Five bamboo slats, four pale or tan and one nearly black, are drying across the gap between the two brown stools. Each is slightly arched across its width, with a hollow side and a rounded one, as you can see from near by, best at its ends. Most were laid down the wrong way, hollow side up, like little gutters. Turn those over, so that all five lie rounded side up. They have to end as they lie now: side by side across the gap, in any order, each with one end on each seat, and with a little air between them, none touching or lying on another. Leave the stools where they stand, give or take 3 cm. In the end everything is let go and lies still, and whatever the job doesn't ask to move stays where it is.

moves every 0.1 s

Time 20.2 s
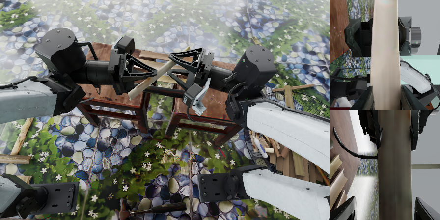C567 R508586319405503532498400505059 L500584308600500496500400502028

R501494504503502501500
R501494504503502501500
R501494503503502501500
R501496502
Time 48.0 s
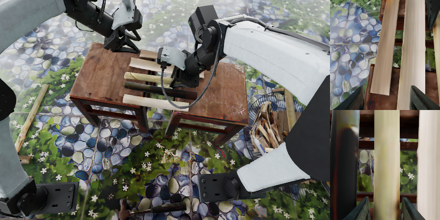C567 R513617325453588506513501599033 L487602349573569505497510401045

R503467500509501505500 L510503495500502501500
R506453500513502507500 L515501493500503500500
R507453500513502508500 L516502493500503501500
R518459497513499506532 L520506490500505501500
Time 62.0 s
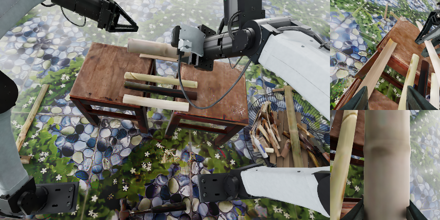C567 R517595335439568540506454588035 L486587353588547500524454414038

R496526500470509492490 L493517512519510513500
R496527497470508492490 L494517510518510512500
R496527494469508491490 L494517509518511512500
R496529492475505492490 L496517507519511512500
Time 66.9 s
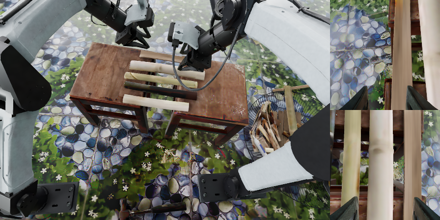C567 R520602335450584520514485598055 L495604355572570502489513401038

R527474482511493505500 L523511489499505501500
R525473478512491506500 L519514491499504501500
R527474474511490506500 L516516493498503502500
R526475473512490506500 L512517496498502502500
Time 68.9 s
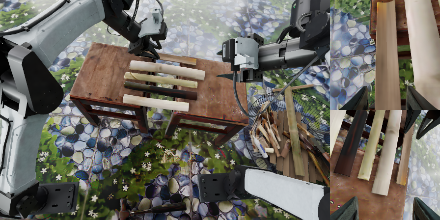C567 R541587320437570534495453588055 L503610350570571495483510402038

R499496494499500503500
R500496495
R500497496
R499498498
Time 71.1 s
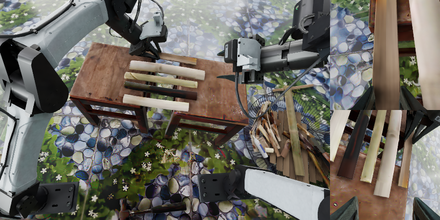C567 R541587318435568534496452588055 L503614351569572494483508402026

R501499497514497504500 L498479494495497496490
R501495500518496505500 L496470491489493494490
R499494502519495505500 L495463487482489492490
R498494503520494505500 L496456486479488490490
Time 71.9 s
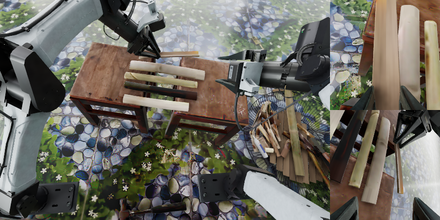C567 R540588317427550546496429570055 L503607346576564484501475403026

R494492506521493504500 L498451486477486486490
R494491508521493504500 L498452483477487486490
R493491509521493504500 L499453480478487485490
R492491509521492504500 L500451483481487484490
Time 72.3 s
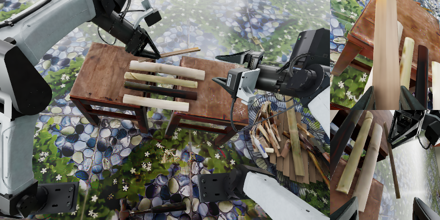C567 R538588318422539549495418557055 L502602339581554479512449415026

R491490509521492504500 L500452484482487484490
R490489510521492504500 L501452487482487483490
R488489510520491504500 L502454487482488483490
R486489510520491504500 L502457487482488483490
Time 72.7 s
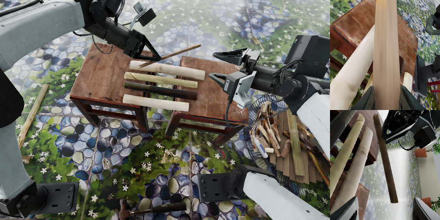C567 R536586320418528550494409542055 L502598333588543480519429432026

R485491511519491504500 L502458487483489483490
R484494512518491504500 L502458486483489483490
R483494514518491504500 L503457487484490483490
R483492514518491504500 L503457487484490483490
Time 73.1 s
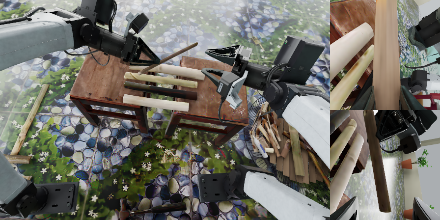C567 R531586323413518545495404527055 L501596328594531484521413456026

R482491514518491505500 L504457488484491483490
R481490514519491505500 L504459487484492483490
R479491514519491505500 L504459488485493484490
R478490514520491504500 L503460489485493484490
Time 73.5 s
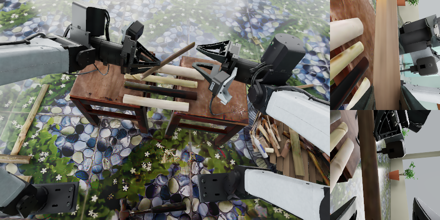C567 R525587327408508538498401514055 L502594324598519489517403482026

R476489513516494503500 L502460490486492484490
R475489511512497502500 L501461491487493485490
R481488510509500501500 L500462494493494487490
R485489513506503501500 L499462498500496490490
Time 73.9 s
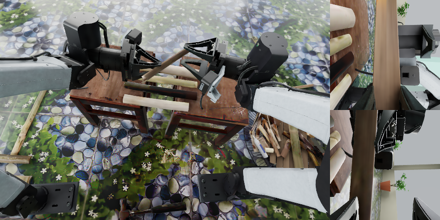C567 R517585327405503531499400505055 L503593322599510493510401504026

R488492516504504501500 L498465499505497492490
R488494516503504501500 L498469498507498494490
R490496516503505500500 L498472497508498495490
R494496514503505500500 L498475497508498495490
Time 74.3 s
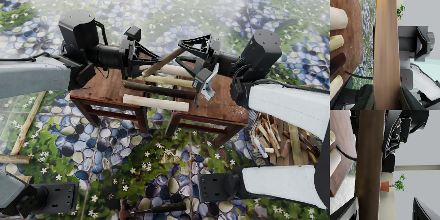C567 R513585329405502530499400504055 L503589322600507495507400504026

R494496514503505500500 L498478497508499496490
R493497514502504500500 L499487498506500497490
R491497514502504500500 L500496500
R491497514502504500500
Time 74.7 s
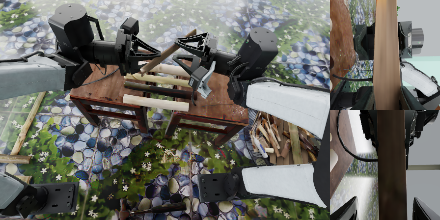C567 R511584330405502531499400503055 L502583321600503495503400498026

R494498513502504500500 L500503500
R497498512502504500500 L500504500
R499499511502504500500 L500504500
R499498511502504500500 L500503500
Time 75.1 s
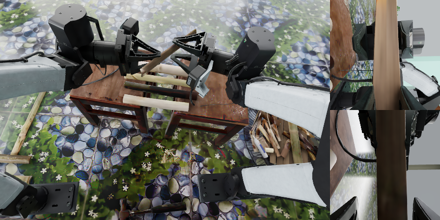C567 R510584330405502531499400503055 L502583321600503495503400498026

R499498511502504500500 L500503501
R499498510502504500500 L500503501
R499498508502503500500 L500502500
R500498505 L500502500
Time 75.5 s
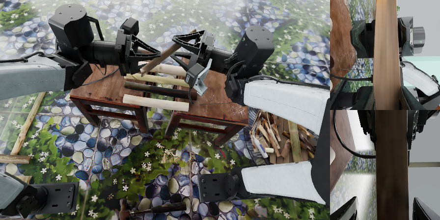C567 R510584333406503534499400503055 L502583321600503495503400498026

R500498503 L500502501
R500498501 L500502501
L500502501
L500502500
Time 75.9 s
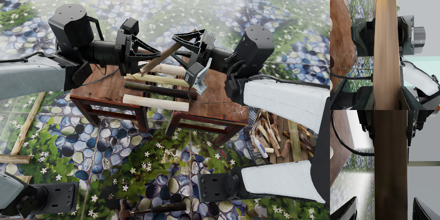C567 R510584333406502535498400502055 L502583321600503495503400498026

L500502500
L500502500
L500502500
L500502500
L500502500
L500502500
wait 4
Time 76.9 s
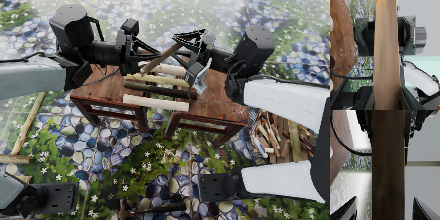C567 R510584333406502535499400502055 L502584321600504495503400498026

R500500500500500500460
R500500500500500500460
R500500500500500500479
R500501499499500500490
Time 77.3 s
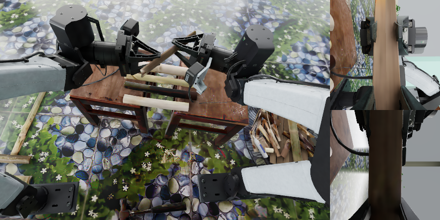C567 R510584333406502535498400501026 L502584321600504495504400499026

R500501499499500500490
R500501499499500500490
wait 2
L500499500500500500519
L500499500500500500519
L500499500500500500513
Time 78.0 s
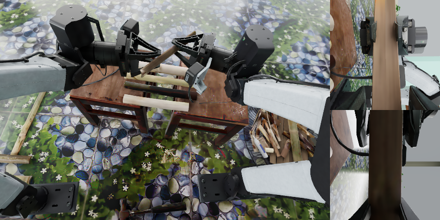C567 R510584333406502535498400501026 L502584321600504495504400498043

hold
hold
hold
R504500496 L492499509
R507500493 L484499518
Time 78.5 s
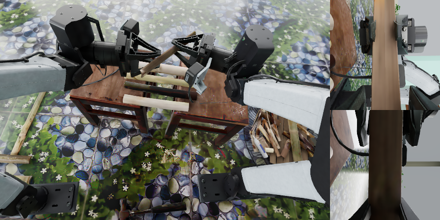C567 R510584333406502535498400502026 L502584321600504494504400498043

R510500491493504499490 L475499524502496503500
R512498490486509497490 L468498528504492505500
R514498494481513495490 L464497520505491507500
R515504499477515493490 L462493511506490508500
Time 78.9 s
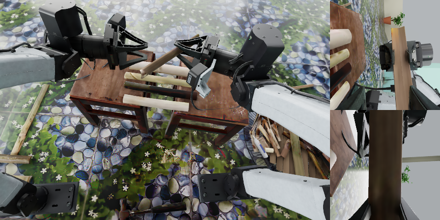C567 R512581329408508539497401513026 L492587330600509502509400498043

R514513507473516492490 L458487503508490509500
R513516512472517492490 L455484499509489509500
R512516513473517492490 L454488495508489509500
R511515513473516493490 L454494493507488510500
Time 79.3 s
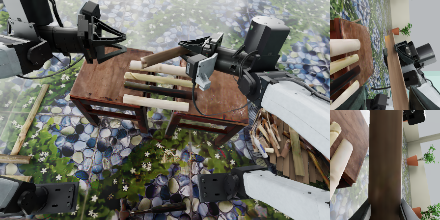C567 R515585332416525548494408538026 L479581331598515514517402489043

R509514513473515493490 L457500489505488511500
R507514514473515493490 L459502487504488511500
R506519516471515493490 L464501487504489511500
R505525517470514493490 L468502487504488510500
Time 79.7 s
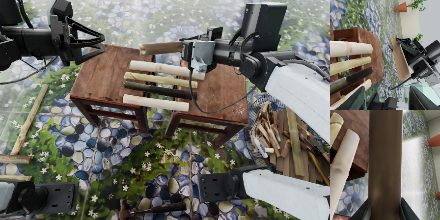C567 R516587337425542551496420560026 L466580329594522526527405485043

R505526516470514493490 L476502489504488510500
R505525516470514494490 L481504491504488510500
R504523514471513494490 L488502496503491508500
R504523514471513494490 L491503499502493506500
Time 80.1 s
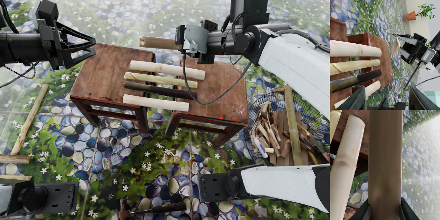C567 R517593343434560545501440580026 L462580326589528535535408484043

R503524511471512493490 L493503500500495504500
R502524509471511493490 L494503499500497502500
R501525506470510493490 L495501498
R501525503470510493490 L496500498
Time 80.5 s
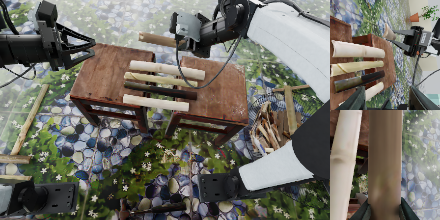C567 R517599348442574534507463593026 L461581326588530537537409484043

R501526499469510492490 L496498499
R500526495469509492490 L497498499
R501526493475507493490 L498499500
R503528491481504494490
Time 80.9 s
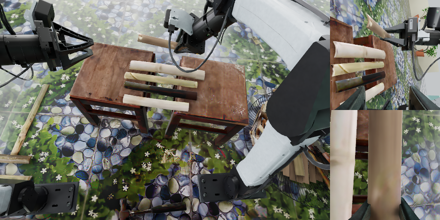C567 R516605349449584519513486598026 L460580326588530538538409484043

R504528490486503495490
R502525494490501497490
R500518498493501498490
R500517498494500498490
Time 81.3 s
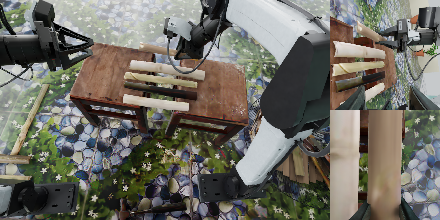C567 R517611348452587512514494599026 L460580326588530538538409484043

R500517498494500498490
R500516498494500499490
R500513499495500499490
R500513499496500499490
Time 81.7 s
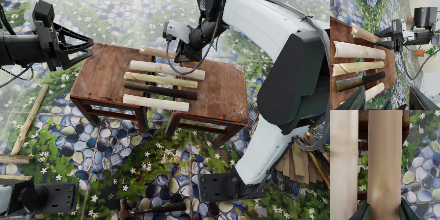C567 R517614347453588510514497599026 L460580326587530538538409484043

R500512499496499499490
R500514499495499499490
R499515499495499499490
R499512499496499499490
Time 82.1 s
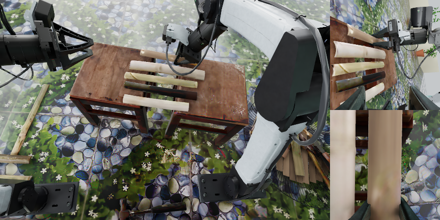C567 R517617347454588507515499599026 L460580326587530538538409484043

R499507499
R499504499
R499504499
R500504499
R500504500
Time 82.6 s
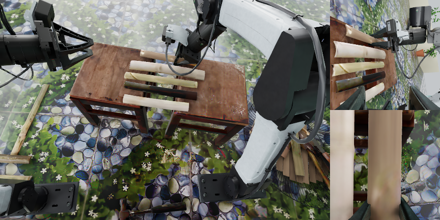C567 R517618347454589507514500599026 L460580326587530538538409484043

R500503499
hold
hold
hold
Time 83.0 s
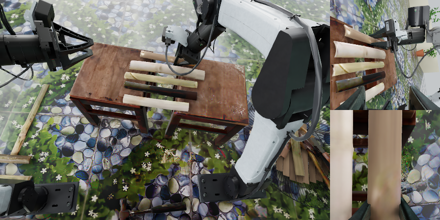C567 R517619347454589505514501599026 L460580326587530538538409484043

hold
hold
R499499501500500501514
R499499500500500501512
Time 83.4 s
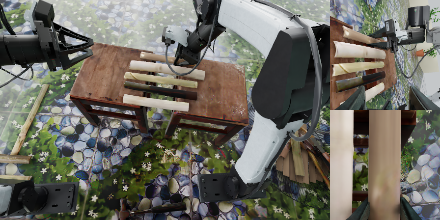C567 R517619347454589506514501599033 L460580326587530538538409484043

R499499500500500501509
hold
hold
hold
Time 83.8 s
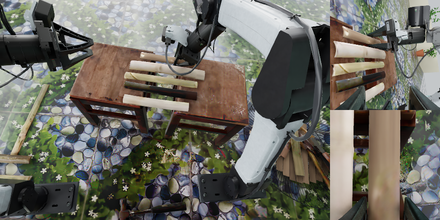C567 R517618347454589506514501599037 L460580326587530538538409484043

R500491500502500501500
R500481500505500502500
R503463501509501504500
R507445501514502506500
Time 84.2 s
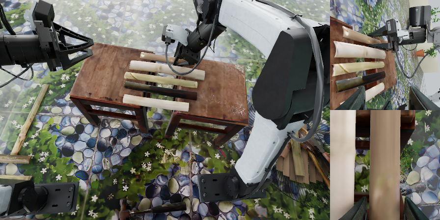C567 R516616347453588507514499599037 L460580326587530538538409484043

R524435503515506506523
R541435504515510505523
R554447508512513503512
R556456511510514502500
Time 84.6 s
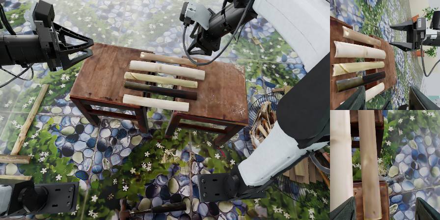C567 R529599350451583524525487596060 L460581326587530538538409484043

R541468508507510502500
R526475504507507502500
R514479500506504501500
R510481499506503501500
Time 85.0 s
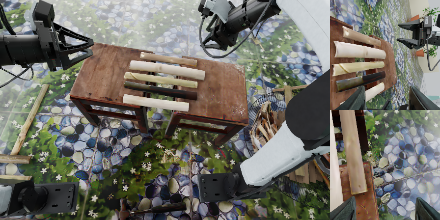C567 R538595352452582531532484593060 L460581326587530538538409484043

R509483499506503501500
R511484500506504501500
R513485500506504501500
R512486500506504501500
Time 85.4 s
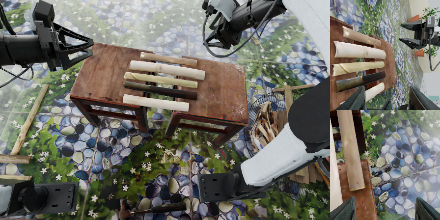C567 R540593352452581533534482592060 L460581326587530538538409484043

R509488500505503501500
R505489500505503500500
R503489499504502500500
R503489499504502500500
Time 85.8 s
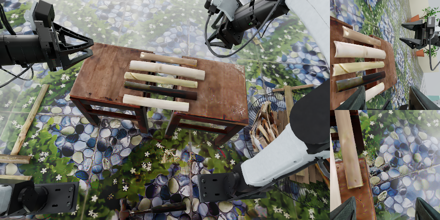C567 R541593352452581534535482592060 L460581326588530538538409484043

R503489499504502500500
R503489499504502500500
R503491499504502500500
R503495500
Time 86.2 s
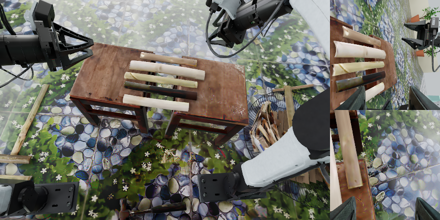C567 R541590352452579538536479591060 L460581326588530538538409484043

R503499501
R502502502
R501503501
R501503500
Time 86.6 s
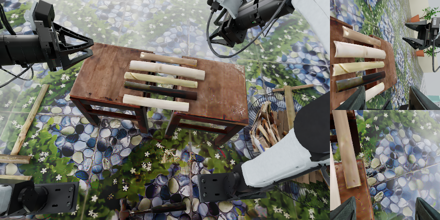C567 R542589352452579539537478590060 L460581326588530538538409484043

R501503500
R501502500
hold
hold
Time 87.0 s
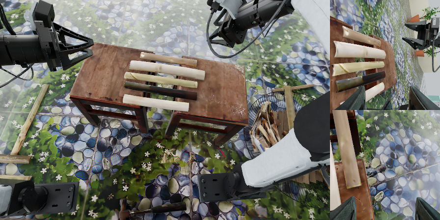C567 R542589352452579539537478590060 L460581326588530538538409484043

hold
hold
hold
hold
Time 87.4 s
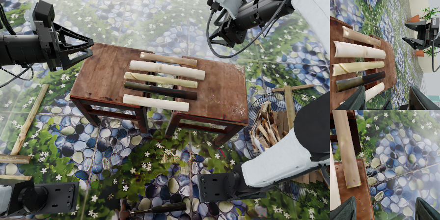C567 R542589352453579539537478590060 L460581326588530538538409484043

hold
hold
hold
hold
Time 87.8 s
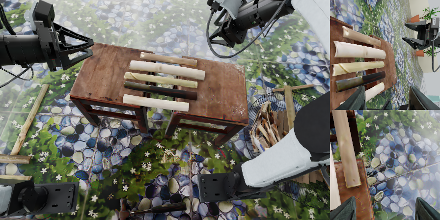C567 R542589352453579539537478590060 L460581326588530538538409484043

done
